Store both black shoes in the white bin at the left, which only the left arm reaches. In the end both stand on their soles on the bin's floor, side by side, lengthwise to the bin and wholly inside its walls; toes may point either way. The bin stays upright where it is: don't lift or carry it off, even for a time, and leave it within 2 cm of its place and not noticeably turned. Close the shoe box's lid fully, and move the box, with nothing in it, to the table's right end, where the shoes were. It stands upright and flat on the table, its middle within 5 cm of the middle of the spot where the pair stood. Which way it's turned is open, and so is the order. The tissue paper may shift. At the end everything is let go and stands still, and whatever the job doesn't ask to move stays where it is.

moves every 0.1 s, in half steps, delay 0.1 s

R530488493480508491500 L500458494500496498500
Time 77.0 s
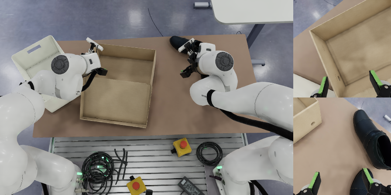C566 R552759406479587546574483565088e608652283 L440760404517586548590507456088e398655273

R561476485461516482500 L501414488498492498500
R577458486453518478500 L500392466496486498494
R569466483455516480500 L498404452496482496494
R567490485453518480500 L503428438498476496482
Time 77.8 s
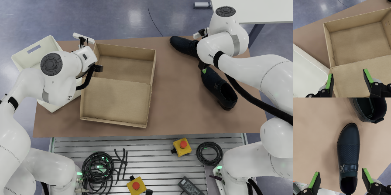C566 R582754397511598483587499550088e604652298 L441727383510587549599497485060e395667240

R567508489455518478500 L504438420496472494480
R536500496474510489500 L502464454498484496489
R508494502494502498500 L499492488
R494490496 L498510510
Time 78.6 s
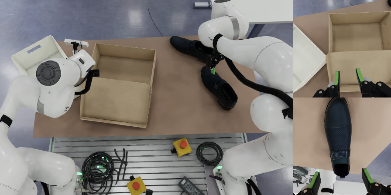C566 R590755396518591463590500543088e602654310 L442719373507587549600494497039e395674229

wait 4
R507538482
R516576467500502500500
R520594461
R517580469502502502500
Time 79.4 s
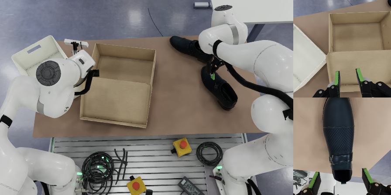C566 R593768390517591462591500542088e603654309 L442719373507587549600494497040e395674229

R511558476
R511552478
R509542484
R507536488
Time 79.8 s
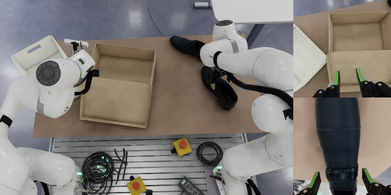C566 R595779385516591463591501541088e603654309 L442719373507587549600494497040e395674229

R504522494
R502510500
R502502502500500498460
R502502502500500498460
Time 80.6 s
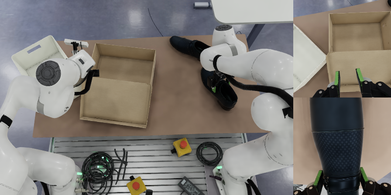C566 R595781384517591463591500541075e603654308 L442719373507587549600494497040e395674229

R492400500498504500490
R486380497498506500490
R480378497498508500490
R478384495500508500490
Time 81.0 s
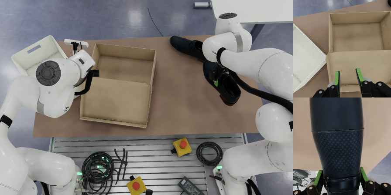C566 R593759384515591462593500537075e604652301 L442719373507587549600494497040e395674229

R454398494500510500490 L543500490
R430410493498512500490 L587502482
R402446490498512500490 L611502477
R392474491498514500490 L603502483
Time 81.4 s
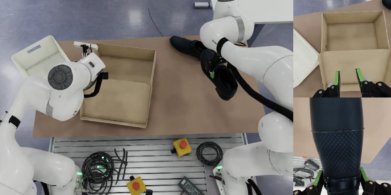C566 R579741383512591461596500529075e603652298 L456720369507587549600494497040e397672231

R384496489498514500490 L599502485
R384496489498512500490 L603502481
R386494491500512500490 L601502483
R386494491500512500490 L599500483
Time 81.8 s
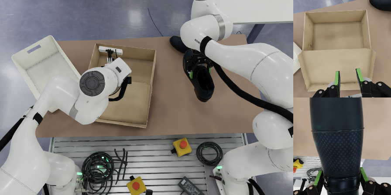C566 R554741380508591460598500520075e599653303 L478720365507587549600494497040e402668237

R386496491500512500490 L601502483
R384496493500514500490 L603502483
R384494493500514500490 L601502483498500502500
R386494491500512500490 L599500483
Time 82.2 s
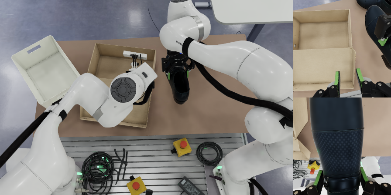C566 R530741378504591460599500510075e594655310 L499721360507587549600494496040e410664244

R386496491500512500490 L599498483
R384496491500512500490 L601500483
R434494497498508500490 L558500491
R484494503 L516498501
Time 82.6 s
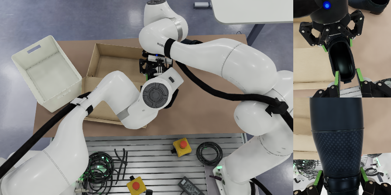C566 R507742376501591459600500503075e588658316 L518722357507587548600494496040e417662251

R514492505 L492496504
R504492498
R496496494
hold
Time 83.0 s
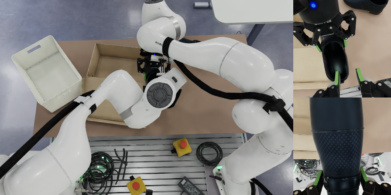C566 R509741376501591459600500503075e588659317 L517721357507587548600494496040e418662252

R504498504
hold
hold
hold
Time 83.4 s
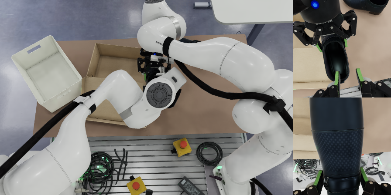C566 R509741376501591459600500502075e588658317 L517721357507587548600494496040e418661255

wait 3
L505526518490498500500
L510552535480498499500
L514560543482500499500
L512546535490500500500
L509538514498500500492
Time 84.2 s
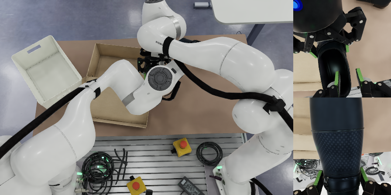C566 R509741376501591459600500502075e588658317 L518732364506592538600494498040e420659265

L507538514500500500492
L503526514502500500483
L504510506500500500488
L504498500500500500471
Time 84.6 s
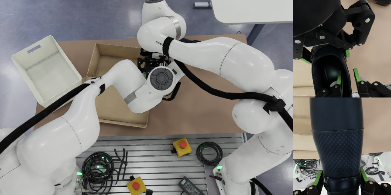C566 R509741376501591459600500502075e588658317 L519738366506592538600494498020e421658269

L500500500500500500480
L500502502500500500480
L502502502500500500490
R498500500500500500514 L502502502500500500493
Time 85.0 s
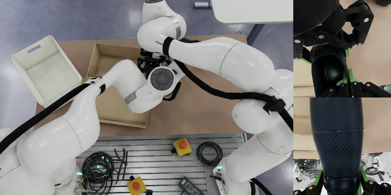C566 R509741376501591459600500503075e588658317 L519738366506592538600494498007e421658269

R498498500500500500513 L502502502500500500493
R497454518500500500513 L500502502500500500493
R500412540502498500506
R519414565500492500500 L502494502
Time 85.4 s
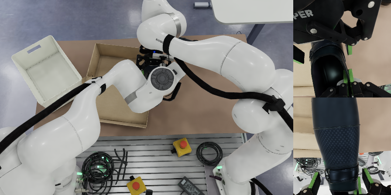C566 R509731380500592460600501503088e587660320 L519738366506593537600494499007e422658269

R535446574500486500500 L500496500
R554494585500478500500 L450498508500494500493
R568508587502472500500 L399498515500488500493
R574520587502470500500 L373498518502486498493
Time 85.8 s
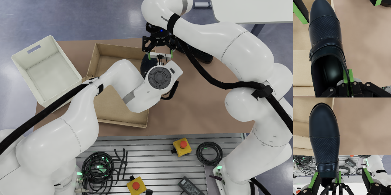C566 R520725396506592461598501517088e585665329 L509738368503593538600495504007e420659265

R570524589502472500500 L385500513502488498493
R564532589502468500500 L389504513500488498493
R562540587502464500500 L385500517500488498493
R558548585502466500500 L385500517500488500493
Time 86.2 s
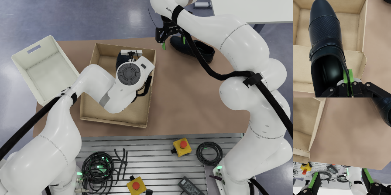C566 R534731415514593465592501540088e585671338 L484738372500592539599494514007e414661252

R558552585502466500500 L387500515500488500493
R556554589504464502500 L387500515500488498493
R556556587504464502500 L385500517500488498493
R556554587502466500500 L385500515500488500493
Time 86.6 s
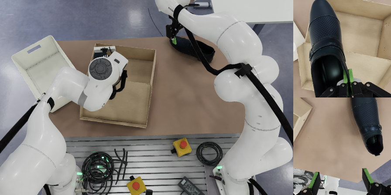C566 R546742433521593471578501562088e584680347 L459738376496592538597494524007e411664244

R558554587502466500500 L387500517502486500493
R554554589504464502500 L385498519502486500493
R556554587504464502500 L385500519502488500493
R534530550502480500500 L385500519500488500493
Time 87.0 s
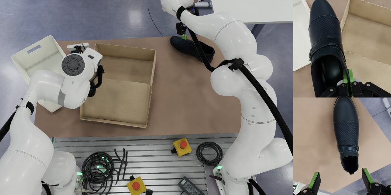C566 R559753451527594479560501580088e585687354 L434738380492592538594494535007e410667240

R507510514 L385500521500488500493
R494496496 L385498519500488500493
L385500519502488500493
R506508502 L385500519502488500493
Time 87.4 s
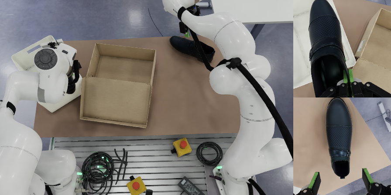C566 R559754452528594480558500581088e585690356 L409738384488592537590494544007e412666241

R502506502 L385502521502488500493
L387502523500486500493
L387500523500486500493
L435498515500494500493
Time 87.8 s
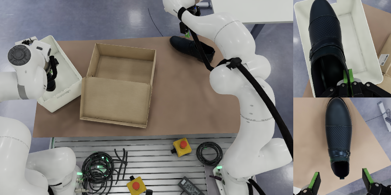C566 R559754452528594480558500582088e585690356 L384738387484592536584494554007e413664246

L484498507
L514500501
L504500498
hold
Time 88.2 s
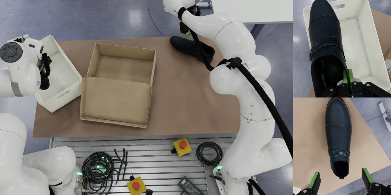C566 R560754452528594480558500582088e585690356 L382738388484592536584494554007e413663248

hold
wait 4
R512540491500504500500 L498528500498502500493
R525580481500506500500 L494556498496506498493
R529598477500506500500 L494584502
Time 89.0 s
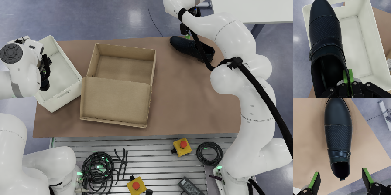C566 R562762451528594479560500580088e586688355 L382744387485593535585494552007e413662250

R525582479 L498588506
R515560485 L504590504
R515556487 L502590504
R512544491 L498590504
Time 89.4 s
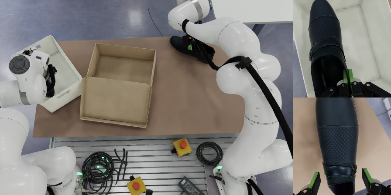C566 R567778447528594478560500580088e590684353 L382763387486593535586493551007e410659259

R510536492 L498590504
R506516496 L500564504
R502506498 L500540504
R500500500500502500460 L500514504
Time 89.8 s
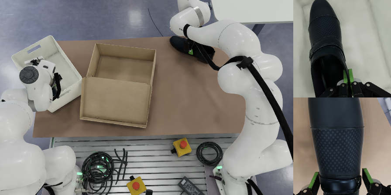C566 R568783446528594479560500580088e591684353 L381777388486593535586493551007e409656270

R500502500500502500460 L502510502
R500502500500502500460 L502506502500500502517
R500502500500502500460 L500504502500500502517
R500472500500502500460 L500504502500498500517
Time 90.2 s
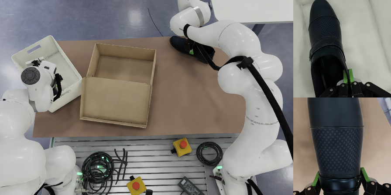C566 R568782446528594478561500579079e591683352 L381777388485592535586494551016e409656271

R500442500500502500460 L500506498498498500508
R494396494500508502490 L502468498
R489376485500516502490 L502426498
R485374481500520500490 L510388494
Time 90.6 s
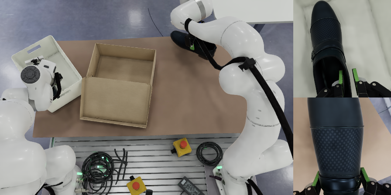C566 R567765444525594477566501575079e591680350 L381770389485592535585495552024e410657266

R483382483500520500490 L519386489
R464402462498524500490 L535390488
R451414442498528500490 L545390486
R432452419500528500490 L577420478500506500500
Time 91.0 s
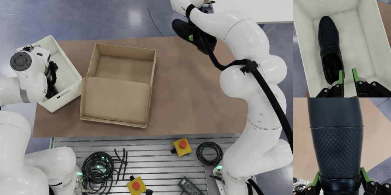C566 R560744437521594472579501562079e590675345 L387745387485592535586494551024e412663248

R426480411502528500490 L601448471502512502500
R424502404500528500490 L620478465504512504500
R424502408500526500490 L618482463504510504500
R424496410502526502490 L620486465504510504505
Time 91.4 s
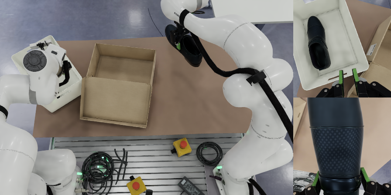C566 R543741417516593468590500544079e589667334 L411736380485591539590496543024e412669236

R424496408502528502490 L620486467504510504505
R426498407502528502490 L620484467504510504507
R424500408500528500490 L620484465502510504500
R424498410500528500490 L618484467502510504500
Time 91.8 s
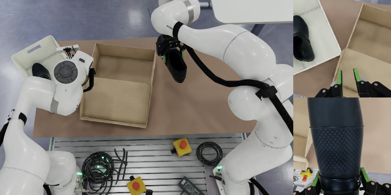C566 R527741397509594466597500524079e589661323 L437732374486589544594498534031e410673231

R422496410500528502490 L618484467504510504500
R424496410502528502490 L620486469504510504500
R424498408502526500490 L620486469502510504500
R456498448502514500490 L620484469502510504506
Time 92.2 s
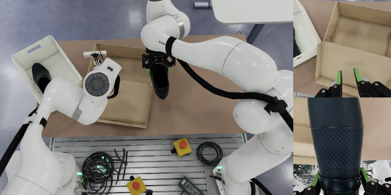C566 R511741378502594465600499504079e589658316 L462728367487587548597500525031e411673231

R488498489 L620484469502512504506
R509498514 L618484469504512506506
R502496504 L617484471504510506500
R494494496 L617482471504508506500
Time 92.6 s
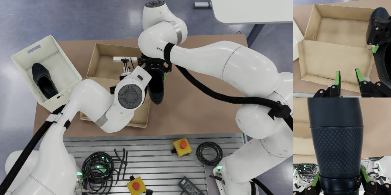C566 R510741377501594466600500503079e589657313 L485725360489585552599503517038e414670235

R500496500 L619482471502510504500
R506498502 L567490485
R500500500 L516500499
L490504506
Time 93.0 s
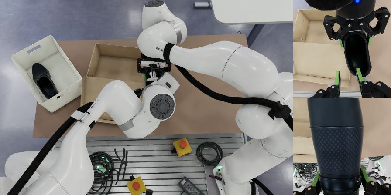C566 R509741376501594466600500503079e589657313 L503722356489584553599505512038e420668241

hold
hold
hold
hold
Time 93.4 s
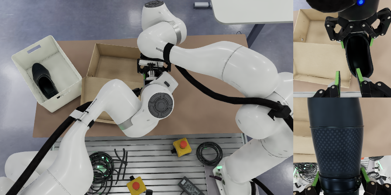C566 R509741376501594466600500503079e589657313 L503722356490584554599505511038e420668242

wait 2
L499526518492498500500
L496550538482496499500
L498558546482496499500
L502544538490500500500
L501536518500500502494
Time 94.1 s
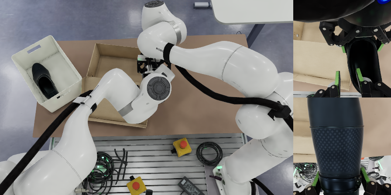C566 R509741376501594466600500503079e589657313 L502732363489589544599506513038e423664250

L497538518502500500494
L497524516502500500483
L502508508500500500488
L504498500500500500470
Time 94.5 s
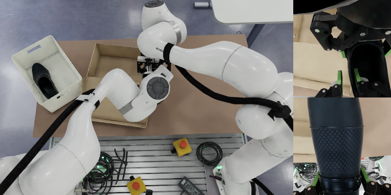C566 R509741376501594466600500503079e589657313 L501738366489589544599506513020e424663252

L500500502500500500480
L500502504500500500481
R504500500 L498504504500500502490
R506500500500498500514 L498502502500500502492
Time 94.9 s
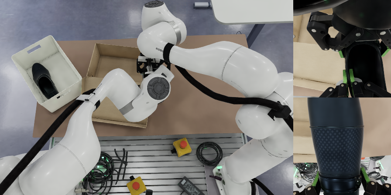C566 R509741376500594466600500502079e589657313 L502738366489589544599506513009e424663253

R504498500498498500509 L498502502500500502492
R503448518498500500509 L496502502500500500492
R498398540 L500498502500500500493
R502404550506504500500 L504494502502502498493
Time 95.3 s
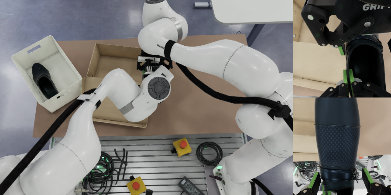C566 R510730380500594466600501503088e589657314 L501738366488589544599506513007e425663253

R508452548510506498500 L502496500500500500493
R512502545512508499491 L449500514500492500493
R512508545514508499491 L399500525500484500493
R514514543518508499487 L372500530500482500493
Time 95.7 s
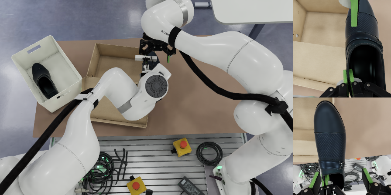C566 R513724390500597474600500498079e589657315 L490738369485589543598507520007e423664251

R512518539520510499494 L385500523502484498493
R508528534516508501490 L389498525502484498493
R504534536512506501495 L385500529500484498493
R494542534510506500493 L385500529500484500493
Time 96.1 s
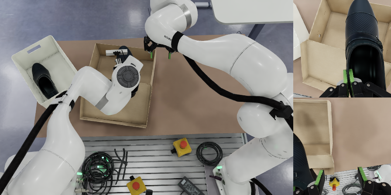C566 R516728398499599486600500493068e591657314 L465738375480589541594506533007e420666245

R487542529508504500500 L387500529502484500493
R483544523506504500495 L385498529502484500493
R483544523506504500500 L385498529500484500493
R483546521506504500495 L382498531500484500493
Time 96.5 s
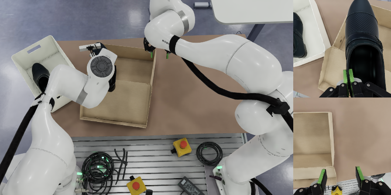C566 R515736404499600491600500490063e589658316 L440738381475589537589506546007e420667243

R483546519506504500500 L384498531502484500493
R483546521506504500494 L385500529502484500493
R483544521506504500500 L385498529502484502493
R481544521506504500494 L386498531500484502493
